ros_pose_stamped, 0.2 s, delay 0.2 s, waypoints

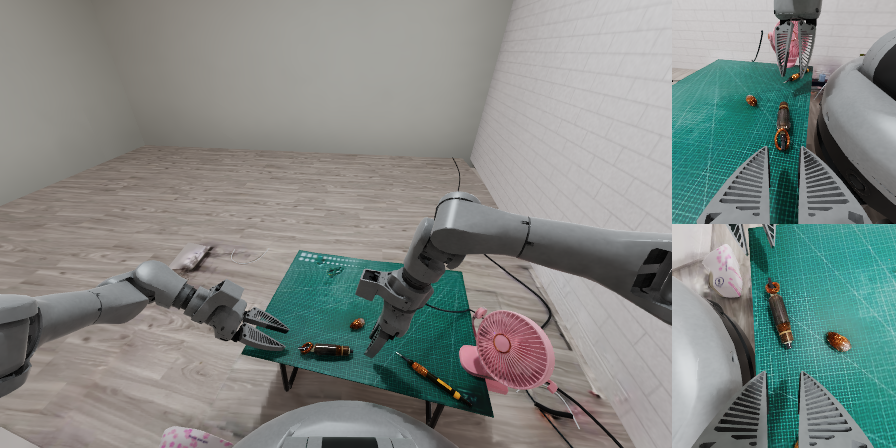R 439 -65 83, 4 26 -96, 95 -32 -5, 41. L 468 167 62, -3 -83 -56, -100 3 1, 40. Base. Camera 39 23 691, 84 0 -54, 1 -100 1
right_pose: {position: {x: 0.4394, y: -0.0651, z: 0.0830}, orientation: {x: -0.807, y: -0.575, z: -0.094, w: 0.096}}
right_gripper: {position: 0.0406}
left_pose: {position: {x: 0.4683, y: 0.1669, z: 0.0623}, orientation: {x: 0.614, y: -0.633, z: 0.325, w: 0.341}}
left_gripper: {position: 0.0399}
base: {forward: 0.0000, left: 0.0000, turn_left: 0.000}

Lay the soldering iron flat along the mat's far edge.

right_pose: {position: {x: 0.4152, y: -0.1187, z: 0.0805}, orientation: {x: -0.850, y: -0.520, z: -0.054, w: 0.057}}
right_gripper: {position: 0.0421}
left_pose: {position: {x: 0.4738, y: 0.1667, z: 0.0661}, orientation: {x: 0.613, y: -0.635, z: 0.326, w: 0.338}}
left_gripper: {position: 0.0409}
base: {forward: 0.0000, left: -0.0002, turn_left: 0.000}
